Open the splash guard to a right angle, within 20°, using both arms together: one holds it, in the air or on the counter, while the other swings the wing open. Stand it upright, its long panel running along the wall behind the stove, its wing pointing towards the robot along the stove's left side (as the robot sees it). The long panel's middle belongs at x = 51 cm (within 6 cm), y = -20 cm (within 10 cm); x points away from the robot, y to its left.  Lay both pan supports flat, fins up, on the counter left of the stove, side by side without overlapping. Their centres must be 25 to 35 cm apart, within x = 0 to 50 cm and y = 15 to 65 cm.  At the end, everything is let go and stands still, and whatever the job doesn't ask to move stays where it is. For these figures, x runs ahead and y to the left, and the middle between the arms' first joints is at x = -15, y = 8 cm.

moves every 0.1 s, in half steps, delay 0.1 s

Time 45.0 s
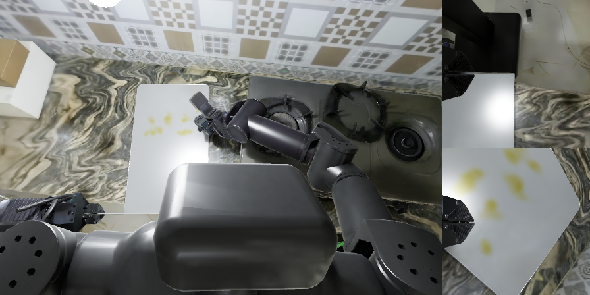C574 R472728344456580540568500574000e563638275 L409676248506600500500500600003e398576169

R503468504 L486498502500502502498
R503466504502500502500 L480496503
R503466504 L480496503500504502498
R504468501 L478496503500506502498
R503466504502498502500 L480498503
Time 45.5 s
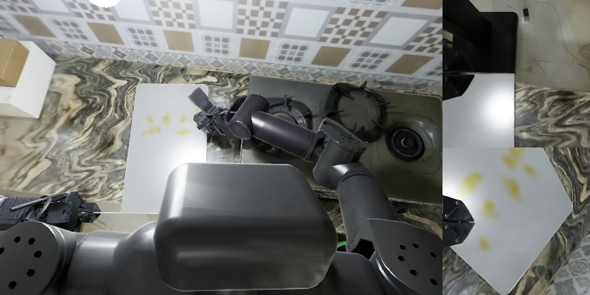C574 R473721344456580541567500574000e566636276 L406675249505600500503499600003e398577169

R503466504 L480498503500504502498
R505476503 L484498502
R506476501 L481496505500504502498
R508476499 L473494508500506502498
R510474500502502502500 L469494509501508504498
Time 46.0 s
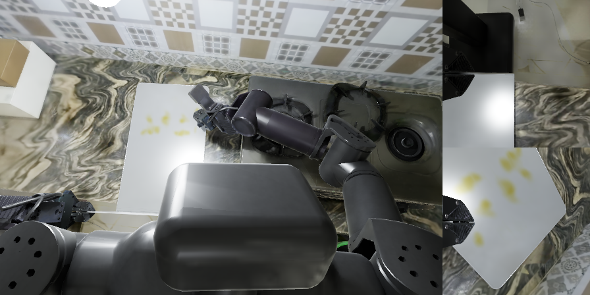C574 R473715343455579541567500575000e570634276 L402674249504600500507499600003e397576170

R510474500 L467494509501508504498
R512474496 L469494509498508502498
R510474497500500502500 L467494509498508502498
R510472500 L469494509501510504498
R512476500 L473494508501508504498
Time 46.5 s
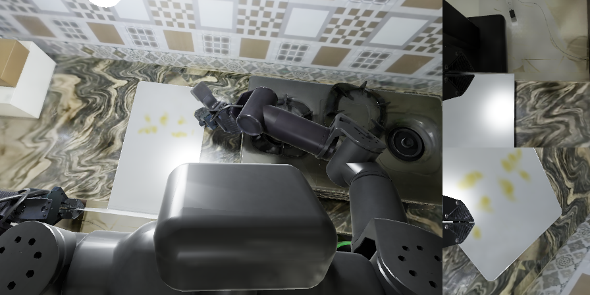C574 R476709342454579541567500574000e574633276 L394673251502600500514500599003e395576172

R512478498504500501500 L473494510500508502498
R514478498 L471494510500508502498
R517480495502502502500 L470494513501508504498
R517478493 L472492512501508504498
R517480493 L472492512501510504498
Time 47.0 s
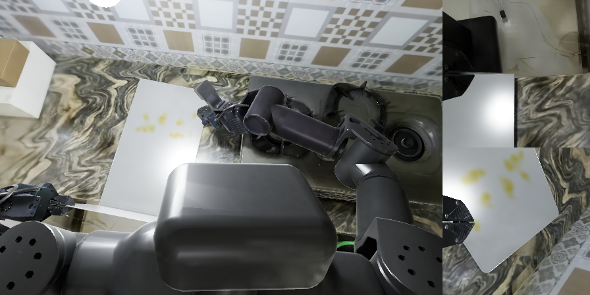C574 R479704341453577543567499574000e579632275 L388672254500600501521499598003e392576174

R515480494502502502500 L470492513501510504498
R516478496e520506485 L470494513500510502498
R516480496 L473494510500508502498
R516482496501502504500 L476492512501508504498
R519484495 L476492516501508504498
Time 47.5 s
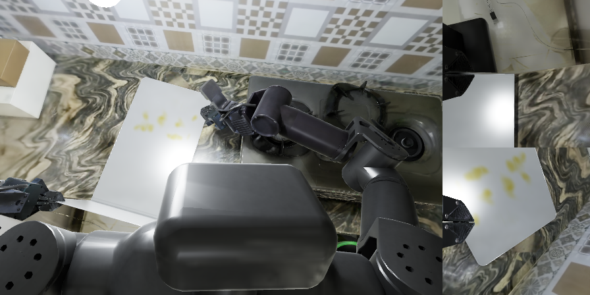C574 R482699340453576544568500573000e583632272 L382670257498600501528499596003e389575177

R523486490502504502500 L474492516501510504498
R521482493 L472492516501510504498
R521484491502502502500 L472490516501510504498e485490519
R521482495 L472490516501510504498e485490519
R521484493502502502500 L474492514501510504498
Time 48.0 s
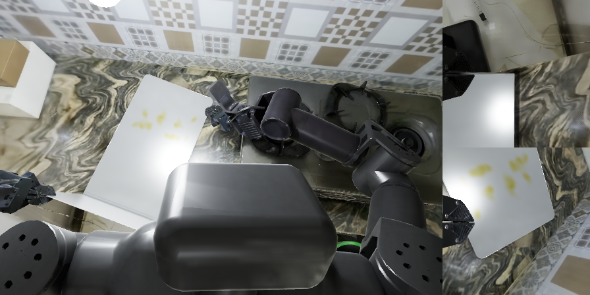C574 R487695338453575546569499572000e589631270 L375668261495600502536499593003e386574180

R517484495 L478494514501508504498
R519486493502504502500 L478492515501510504498
R521482493 L478490517501512504498
R525482490503502504500 L477490520501510506498
R525482492 L477490520501510506498
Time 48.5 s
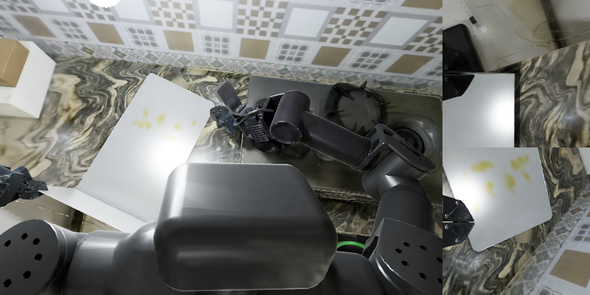C574 R491691336452573549571499571000e594630267 L370666265493600504544500590003e383574184

R525484490502504502500 L477488520503512504498
R523482490 L477488522503512504498
R521484491 L479490519501510506498
R523482492502502502500e519500479 L483490519501510506498
R523482492503504504500e520502475 L483490519503510504498
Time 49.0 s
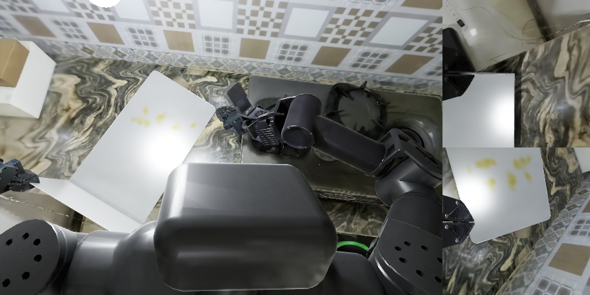C574 R497687334452571551572499569000e600628262 L366663270490599506552500585003e380574188

R525484490 L483488521503512504498
R525482490502502502500 L483488521503512506498
R525480492 L483488523503512506498
R525482490502504502500 L483488521503510506498
R519484493 L487490518503508504498
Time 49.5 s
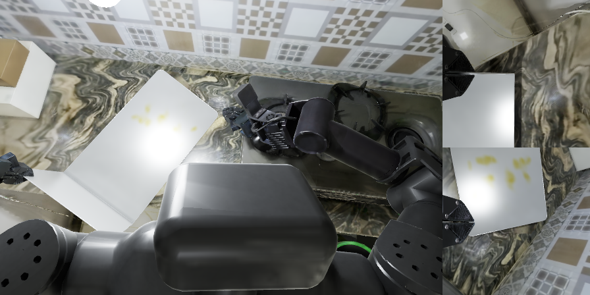C574 R502683332452570553574499568000e605627258 L362661275487599509561500580003e378574191

R521484493502502502500 L490488516503508504498e497492509
R523482492 L492488515503510506498e499492506
R525482492502504502500 L492488511503512506498
R523480490 L494488511503512506498
R525482490502502502500 L492486515505510505498
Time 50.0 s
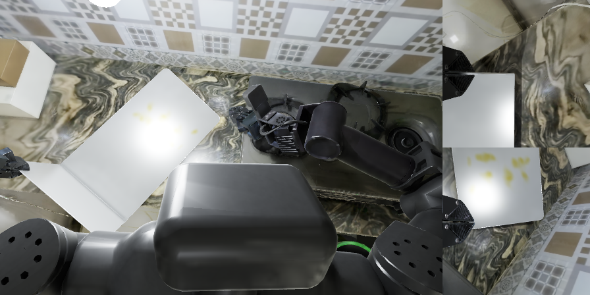C574 R507679330452568555575499566000e610624253 L361658279485598513567500574003e377574192

R525480492502502502500 L494486515505510505498
R521486491502502502500 L494488513503508504498
R519484491502502502500e514494476 L498488510503510504498
R521484491502502502500 L500488510505510505498
R523482490502504502500 L500486510505510505498
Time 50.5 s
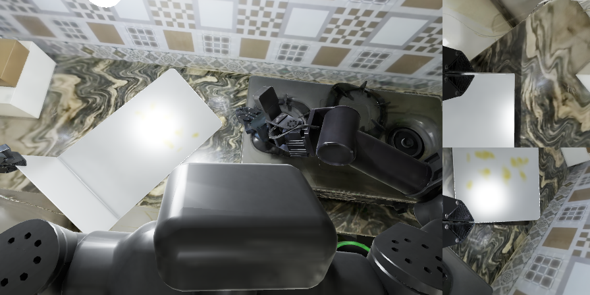C574 R512675328452566557576499565000e615621248 L361656282483597518573500568003e377574193

R525482490 L499486508505510505498
R525482490502502502500 L499486508505510505498
R525480492505502503500 L501486508505510505498
R521486491 L499488506505508503498
R521488491500502502500 L499488506505508503498
